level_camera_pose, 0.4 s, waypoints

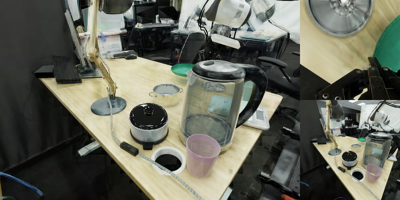R 294 275 833, -27 96 0, -96 -27 0, 3. Camera 349, -1 49 87, 100 2 0
R574569458473596500404473500003

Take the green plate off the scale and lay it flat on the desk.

R572576466473596499404473497000
